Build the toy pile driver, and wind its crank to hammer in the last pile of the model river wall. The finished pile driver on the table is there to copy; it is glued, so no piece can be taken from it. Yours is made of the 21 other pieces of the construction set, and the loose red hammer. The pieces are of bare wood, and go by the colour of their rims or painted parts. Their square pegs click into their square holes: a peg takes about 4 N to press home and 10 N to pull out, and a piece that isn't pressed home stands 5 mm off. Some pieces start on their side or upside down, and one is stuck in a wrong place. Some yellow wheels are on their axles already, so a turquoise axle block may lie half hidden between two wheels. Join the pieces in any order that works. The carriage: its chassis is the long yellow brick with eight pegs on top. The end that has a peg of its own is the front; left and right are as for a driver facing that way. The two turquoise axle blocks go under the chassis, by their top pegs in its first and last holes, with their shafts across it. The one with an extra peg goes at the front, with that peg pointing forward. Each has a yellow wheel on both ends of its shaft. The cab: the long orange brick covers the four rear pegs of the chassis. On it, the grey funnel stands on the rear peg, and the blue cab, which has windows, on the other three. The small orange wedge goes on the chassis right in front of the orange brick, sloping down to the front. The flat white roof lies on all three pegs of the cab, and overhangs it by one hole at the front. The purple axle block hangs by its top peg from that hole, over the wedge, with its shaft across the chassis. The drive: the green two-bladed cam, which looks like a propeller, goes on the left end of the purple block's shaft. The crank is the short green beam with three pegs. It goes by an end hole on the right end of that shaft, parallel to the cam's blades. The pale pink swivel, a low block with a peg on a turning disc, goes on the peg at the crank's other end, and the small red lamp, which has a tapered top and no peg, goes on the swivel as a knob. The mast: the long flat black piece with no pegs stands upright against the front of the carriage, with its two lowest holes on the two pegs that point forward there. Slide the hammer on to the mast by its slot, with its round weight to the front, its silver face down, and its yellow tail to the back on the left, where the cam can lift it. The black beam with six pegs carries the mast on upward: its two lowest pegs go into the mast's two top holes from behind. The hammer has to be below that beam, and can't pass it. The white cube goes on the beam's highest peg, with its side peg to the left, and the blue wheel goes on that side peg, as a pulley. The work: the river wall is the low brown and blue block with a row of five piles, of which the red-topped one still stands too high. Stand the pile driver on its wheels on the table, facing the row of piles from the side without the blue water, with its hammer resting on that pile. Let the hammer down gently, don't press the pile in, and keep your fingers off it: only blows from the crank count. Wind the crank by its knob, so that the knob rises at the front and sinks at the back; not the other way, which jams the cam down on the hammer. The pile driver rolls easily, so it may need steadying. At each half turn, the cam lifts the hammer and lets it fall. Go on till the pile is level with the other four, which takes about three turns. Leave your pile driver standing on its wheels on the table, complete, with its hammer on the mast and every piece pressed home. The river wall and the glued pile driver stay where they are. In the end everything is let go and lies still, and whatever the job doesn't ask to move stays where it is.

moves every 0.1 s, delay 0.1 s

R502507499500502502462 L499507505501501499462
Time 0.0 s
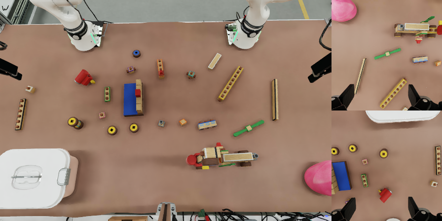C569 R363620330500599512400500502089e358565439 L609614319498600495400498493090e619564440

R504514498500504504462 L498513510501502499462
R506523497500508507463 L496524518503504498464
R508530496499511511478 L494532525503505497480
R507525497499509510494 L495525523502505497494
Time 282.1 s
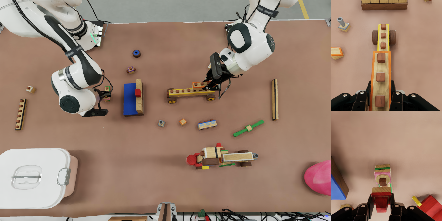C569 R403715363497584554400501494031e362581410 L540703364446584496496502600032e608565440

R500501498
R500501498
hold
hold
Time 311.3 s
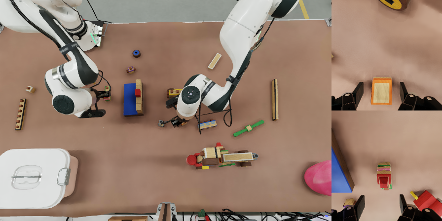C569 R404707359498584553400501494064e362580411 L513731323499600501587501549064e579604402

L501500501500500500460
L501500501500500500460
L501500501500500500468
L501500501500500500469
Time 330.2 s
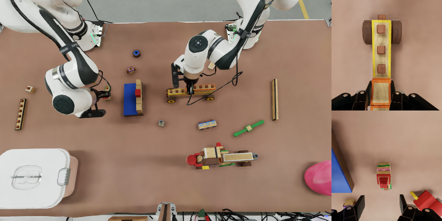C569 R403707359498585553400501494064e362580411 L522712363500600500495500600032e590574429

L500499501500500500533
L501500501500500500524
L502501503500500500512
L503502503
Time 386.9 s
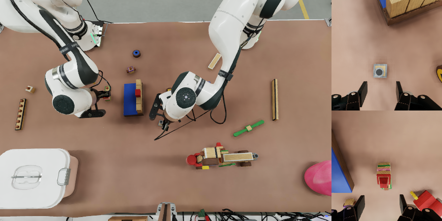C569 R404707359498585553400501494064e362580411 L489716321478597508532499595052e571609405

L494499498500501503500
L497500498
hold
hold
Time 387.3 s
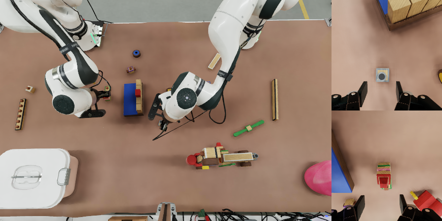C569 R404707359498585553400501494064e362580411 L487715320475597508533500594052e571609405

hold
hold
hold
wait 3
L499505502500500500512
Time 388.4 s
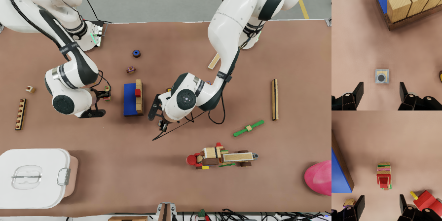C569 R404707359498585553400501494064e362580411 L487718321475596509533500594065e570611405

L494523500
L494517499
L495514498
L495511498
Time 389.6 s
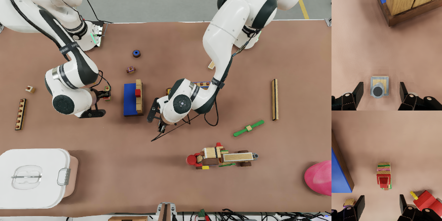C569 R404707359498585553400501494064e362580411 L484730322475596509533500594065e568618403

L498502498
L498501498
L498501498
L498501498
L499501499
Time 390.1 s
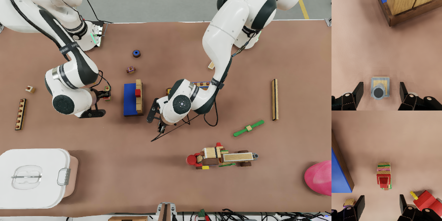C569 R403707359498585553400501494064e362580411 L484730321475596509533500594065e568619403

hold
hold
hold
L500500500500500500460
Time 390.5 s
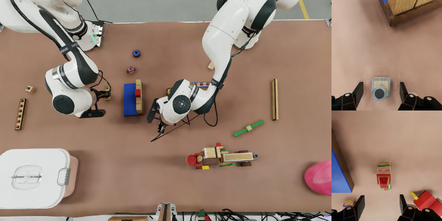C569 R403707359498585553400501494064e362580411 L483730321475596509533500594065e568619403

L500500500500500500460
L500500500500500500460
L500500500500500500460
L500500500500500499468
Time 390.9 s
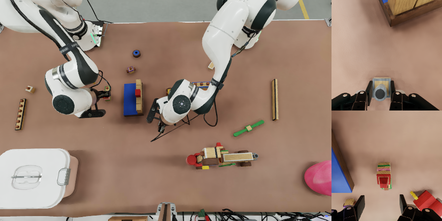C569 R403707359498585553400501494064e362580411 L483730321475596509533500594032e568619403

L500500500500500499470
L500500500500500499470
L501500500500500499470
hold
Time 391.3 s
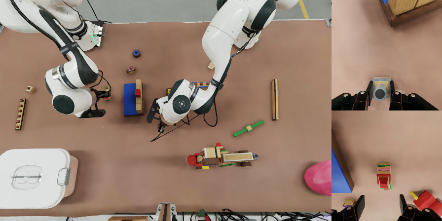C569 R403707359498585553400501494064e362580411 L483730321475596508533500594031e568619403

hold
hold
hold
hold
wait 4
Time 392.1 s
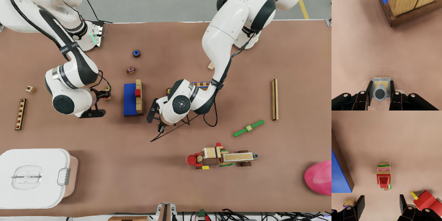C569 R403707359498585553400501494064e362580411 L483730321475596509533500594031e568619403

L501496500
L501492500
L501486500
L501481501
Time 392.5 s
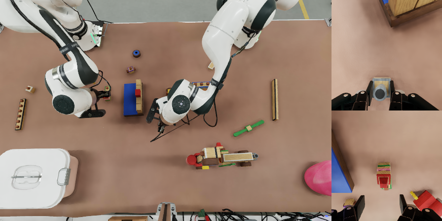C569 R403707359498585553400501494064e362580411 L483729321475597509533500594031e568619403

L503471502500499500490
L506463504
L511460508500497500490
L517461512500497499490
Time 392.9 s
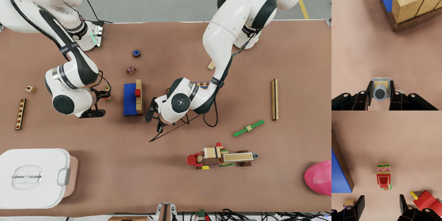C569 R403707359498585553400501494064e362580411 L482722320474596507532501595031e569616404

L525466517501496499490
L529471521501496498490
L532474523501496498490
L533475524500496499490
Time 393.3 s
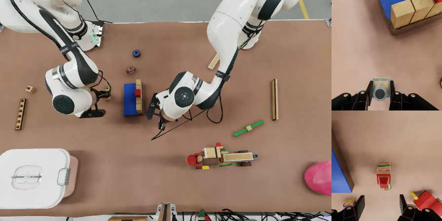C569 R403707359498585553400501494064e362580411 L486714322475596508529500596031e571607406

L534476524499496499490
L535477525499496500490
L536477527499496500490
L537477528500496500490
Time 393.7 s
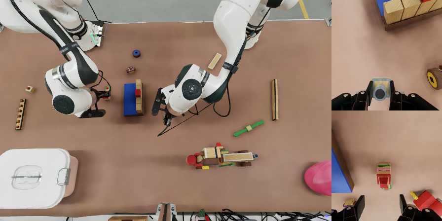C569 R403707359498585553400501494064e362580411 L492710325475597507526500597031e575599409

L538477530500496500490
L539477530500496500490
L540477531499495501490
L541477531499495501490
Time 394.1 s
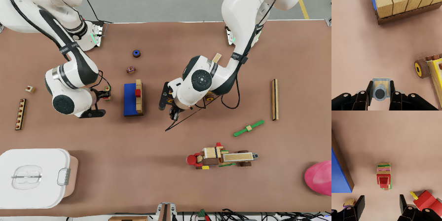C569 R403707359498585553400501494064e362580411 L500705330476597506523500597031e579590414

L542477533499495501490
L543477534500495501490
L544477535500495501490
L545477535500495501490
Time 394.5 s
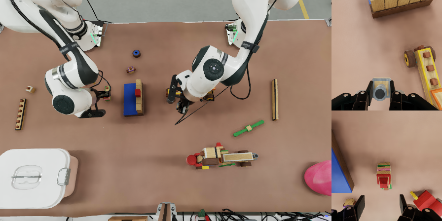C569 R403707359498585553400501494064e362580411 L509699335476597505519500598031e586581420

L546478535499495501490
L547478536499495502490
L548478536499495502490
L549478537499495501490
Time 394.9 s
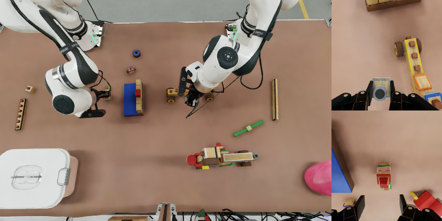C569 R403707359498585553400501494064e362580411 L519694341475597504515499599031e593574427

L550478538499495501490
L551479538499495501490
L550480538499494501490
L550482538498494501490
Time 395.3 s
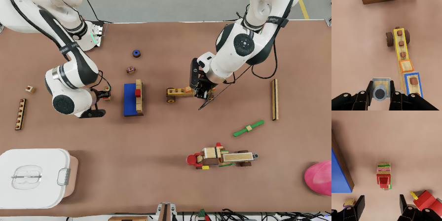C569 R403707359498585553400501494064e362580411 L532688349475597504510498600031e603567436

L550484538498494501490
L551485539498494502490
L539489532498496502490
L537493530498496502490
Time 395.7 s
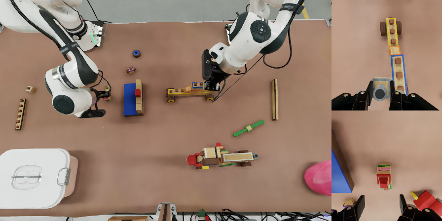C569 R403707359498585553400501494064e362580411 L542685356475597503505498600031e611564444

L534498528498495501490
L531501526498495501490
L527506523498496501490
L522509520498496501490
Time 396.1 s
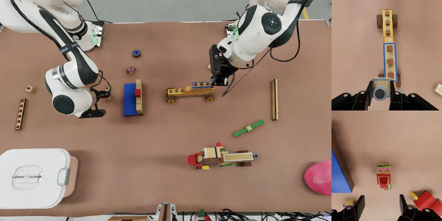C569 R403707359498585553400501494064e362580411 L549684360475597502501498600031e617562450

L518511517498496501490
L514509514498497501490
L511508512498498502490
L509507511
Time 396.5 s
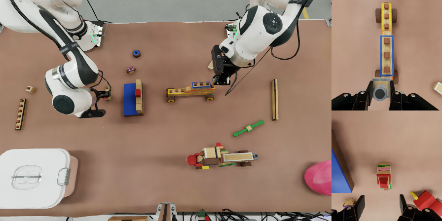C569 R403707359498585553400501494064e362580411 L552687363475597501498499600031e618562451

L508508510
L507509510
L506511509
L505509509
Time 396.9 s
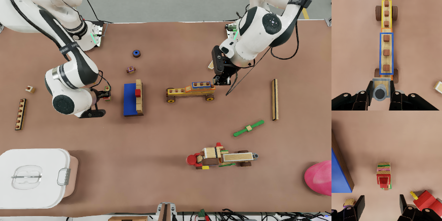C569 R403707359498585553400501494064e362580411 L553689363476597500497500600031e618562451

L504507508
L503506508
L503505507
L503505507
L503505507
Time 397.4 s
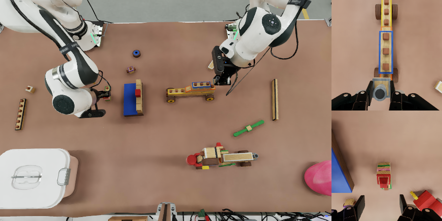C569 R403707359498585553400501494064e362580411 L554690363475597499497500600031e618562451

L503504507
L502502506
L501499504
L499496503
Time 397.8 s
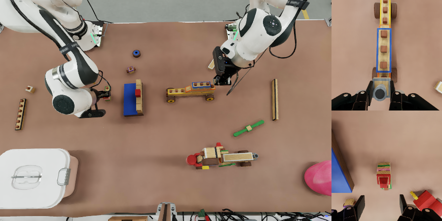C569 R403707359498585553400501494064e362580411 L555692365474597499496500600031e618562451

L499495502
L499495501
L500496501
L501498502
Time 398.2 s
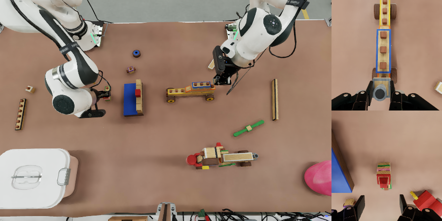C569 R403707359498585553400501494064e362580411 L554692365473596499497501600031e618562452

L501499502
hold
hold
hold
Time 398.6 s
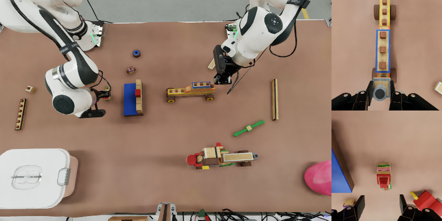C569 R403707359498585553400501494064e362580411 L555691365473596498497501600031e619562453

hold
L499503500
L499506500
L498509500
L497512500
L497514498
L497516496
L498517494
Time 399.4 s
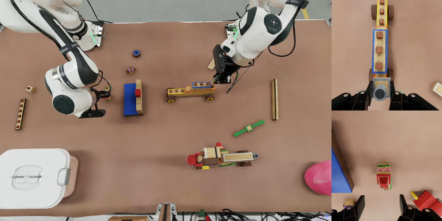C569 R403707359498585553400501494064e362580411 L554692367472596500497500600031e619562453

L498519493
L498520492
L498521492
L498519492
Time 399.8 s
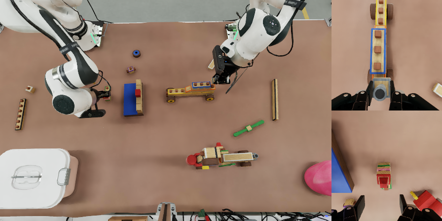C569 R403707359498585553400501494064e362580411 L554694367472596499497500600031e618562452

L498517492
L498514492
L497513491
L497512491
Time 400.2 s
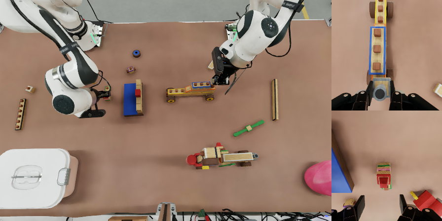C569 R403707359498585553400501494064e362580411 L554696367472596500497499600031e617562450

L497512491
L497512491
L497512491
L497512491
L497512491
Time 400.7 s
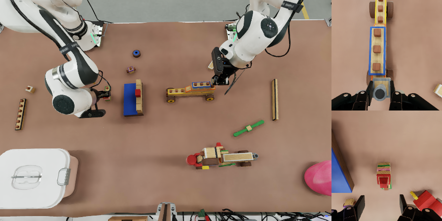C569 R403707359498585553400501494064e362580411 L554697367472596499497500600031e616562450

L497511492
L497508493
L497504495
L498501497
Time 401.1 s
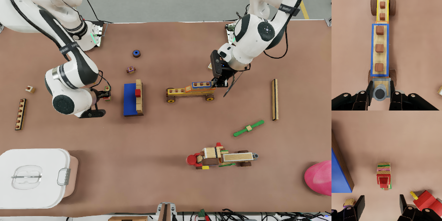C569 R403707359498585553400501494064e362580411 L553700366473596499497500600031e614563447

hold
L500498501
L500498503
L500499503
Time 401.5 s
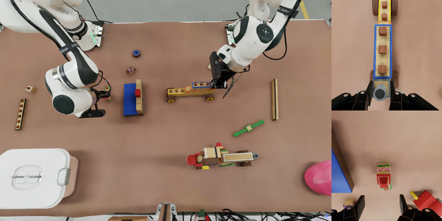C569 R403707359498585553400501494064e362580411 L553701365473596499497500600031e613563446

L500499503
L501500503
L501501503
L501501503
L501502503
L501503503
L501504503
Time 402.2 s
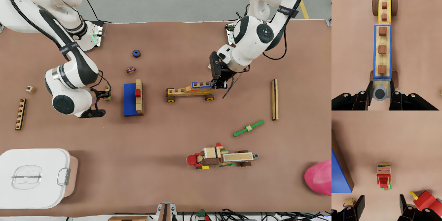C569 R403707359498585553400501494064e362580411 L553700365473596499497500600031e613563446

L501504502
L501504502
L501504502
L501504502
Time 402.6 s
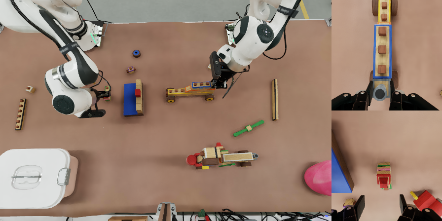C569 R403707359498585553400501494064e362580411 L553701365473596499497500600031e613563446

L501504502
L502504502
L501503501
L501502500
hold
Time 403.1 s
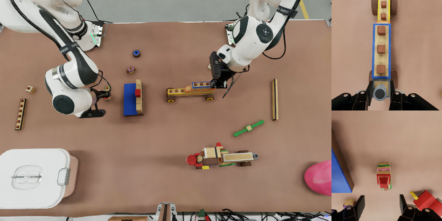C569 R403707359498585553400501494064e362580411 L553701365473596499497501600031e613563446

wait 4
L500501501500501499490
hold
L502506503501501498490
L503509504
L504511505502500498490
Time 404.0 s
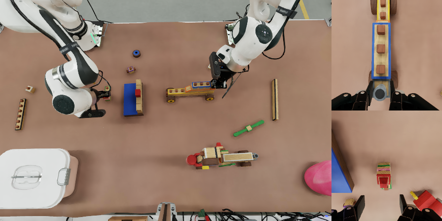C569 R403707359498585553400501494064e362580411 L553702365474596499497500600031e612563445

L504510505
L504509505
L504509505
L504509505
L504508505
L504508505
L504508505
L501503502501500499490
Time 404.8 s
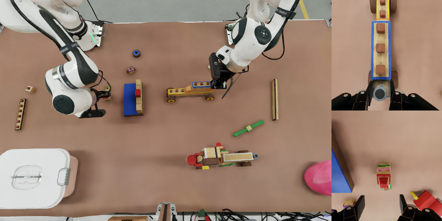C569 R403707359498585553400501494064e362580411 L553704366474597499497500600031e611563445

L499497498499500500490
L499497498
L499497498
L499497498
L499497498
L499497498
L499497498
L499497498
L500497498
L500497498
L500497498
L500497498
L500497498
L500497498
L500498499
L500498501
L500498501500500500533
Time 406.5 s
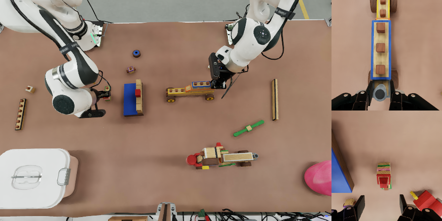C569 R403707359498585553400501494064e362580411 L553704366474597499497500600031e611563444

L500498501500500500533
L500498501501500500533
L501499502501500500523
L501499502501500500511
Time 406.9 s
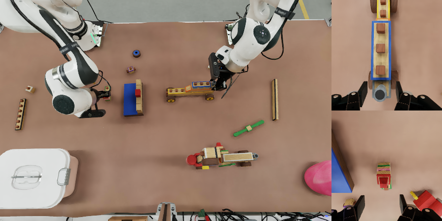C569 R403707359498585553400501494064e362580411 L553704366474597498497501600058e611563444

L501499502
L501499502
L501499502
L501499502
L501499501
hold
